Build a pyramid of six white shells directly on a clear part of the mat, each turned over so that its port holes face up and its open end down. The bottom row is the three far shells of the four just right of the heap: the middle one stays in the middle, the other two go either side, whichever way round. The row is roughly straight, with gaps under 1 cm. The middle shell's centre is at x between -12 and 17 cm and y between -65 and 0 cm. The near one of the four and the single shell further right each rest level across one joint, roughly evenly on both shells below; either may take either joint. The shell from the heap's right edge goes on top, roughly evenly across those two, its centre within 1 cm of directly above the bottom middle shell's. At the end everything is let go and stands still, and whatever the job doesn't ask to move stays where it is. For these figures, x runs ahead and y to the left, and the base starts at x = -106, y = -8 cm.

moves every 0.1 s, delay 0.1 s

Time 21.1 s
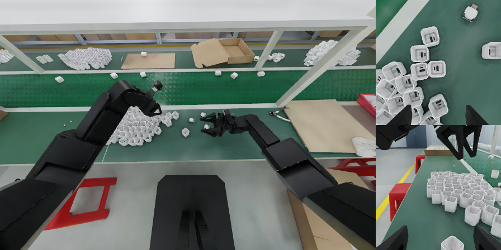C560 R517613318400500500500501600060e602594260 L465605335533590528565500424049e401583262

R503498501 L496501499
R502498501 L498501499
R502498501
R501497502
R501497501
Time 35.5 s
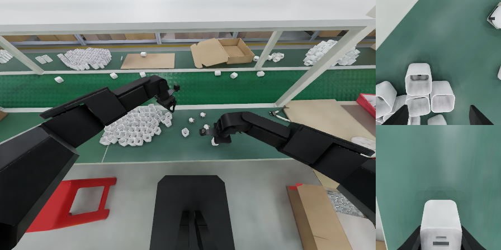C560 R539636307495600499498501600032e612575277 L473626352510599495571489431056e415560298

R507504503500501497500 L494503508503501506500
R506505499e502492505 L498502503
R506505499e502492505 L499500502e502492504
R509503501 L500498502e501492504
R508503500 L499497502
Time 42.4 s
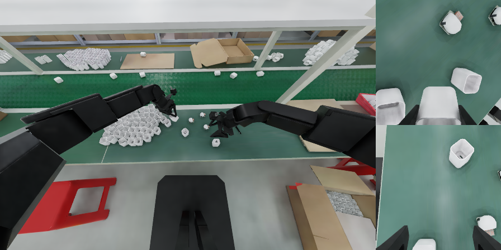C560 R527619315430571500500500600059e622559280 L485625337557581483568442455034e407563290

R492497513499503529500 L528480471486484465500
R489497514499503530500e491527489 L527480471485484465500
R486497511499503529500e486530491 L525478474486484465500
R486497509499503528500 L523478480487484466500e507542454
R493497506500501522500 L519477487490487471500e514539458
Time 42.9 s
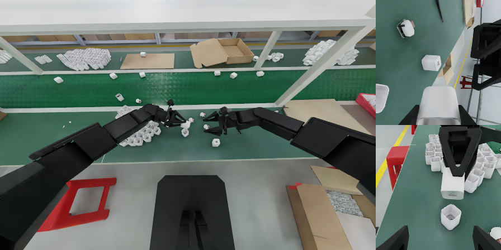C560 R520614318403526500500501600059e619568276 L498619324594532490531406488034e404578274

R496497507500501518500 L521474493492488473500
R500497504500501511500 L512477499497494484500
R502499502500501505500 L504483503500498493500
R504500501 L500486506501499496500e507508492
R503503502 L500487506502499497500e507507493
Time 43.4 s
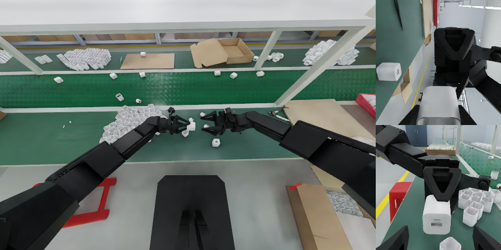C560 R517610319400500499499499600059e615573276 L504614319600503500503400501034e409590261

R503504501 L502489505502498497500
R503503501 L501491502
R502503501 L501492502
R502502501 L500493503
L500496502
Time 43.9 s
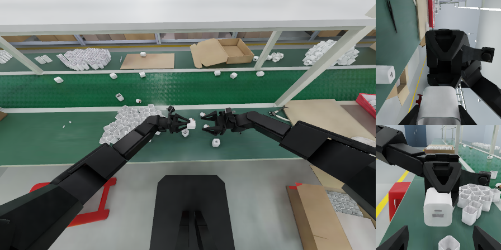C560 R518611319400501500500500600059e615573276 L504612320600501501501400500034e411592259

L500497502
L500497502
L500497502
L500497501
L500497501
L501498501
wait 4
R492500499
R485500498
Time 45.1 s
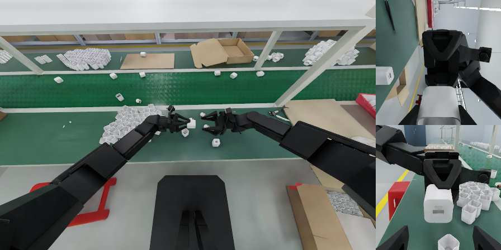C560 R517611319400501500500500600059e614574276 L504611320600500501500400500034e411593259

R479498497
R478497497 Le508508491
R479496497 Le510510488
R481496497
R487497497 L500505493
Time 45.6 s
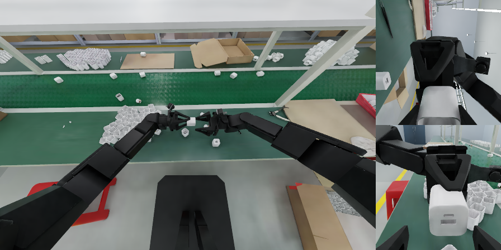C560 R508612319400502500500499600059e610577278 L504610322600499502499400499034e413595258

R492497497 L499503495
R497498497500500500495 L498502497e506506491
R498497497500500500495 L498501499e506506492
R498497496499499501490 L500497503
R498495497500499501490 L502498501
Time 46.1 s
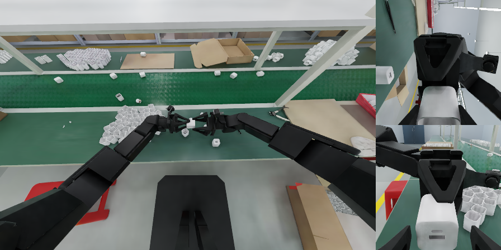C560 R507613319400502501501499600053e609578278 L504611320600500501500400500034e414596256

R498496498500499501490 L501498501
R498496497500499501490 L500498501
R499497499500500500490
R499497498500499500490
R500499499500499500490
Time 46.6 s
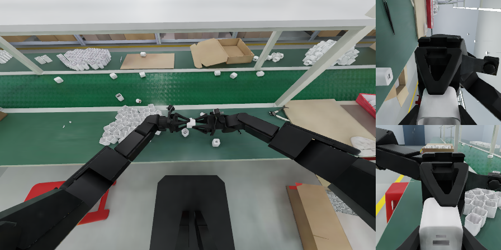C560 R506612319400501501501500600033e609578278 L504611321600500501500400499034e414596256

R501500499500500500490
R500501499500500500495
R500500499500500500495
R501499500500500500495 L501500500500500500523
R501500500500500500505 L501500500500500500523
